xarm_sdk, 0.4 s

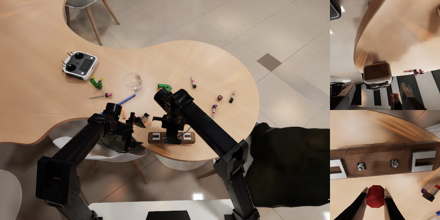R 373 -32 108, 1 1 -100, 18 98 2, 22. L 352 102 77, 3 -68 -73, 97 -15 17, 65. Camera 48 6 877, 48 -1 -88, -3 -100 -1
right.set_servo_cartesian([373.3, -32.5, 107.6, 179.0, 0.6, 169.5])
right.set_gripper_position(216)
left.set_servo_cartesian([352.3, 101.6, 76.9, 167.0, 41.1, 72.7])
left.set_gripper_position(628)

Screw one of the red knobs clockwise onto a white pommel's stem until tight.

right.set_servo_cartesian([346.4, -1.0, 97.1, 179.1, -0.1, 178.8])
right.set_gripper_position(118)
left.set_servo_cartesian([349.4, 95.9, 74.0, 180.1, 45.2, 88.6])
left.set_gripper_position(635)
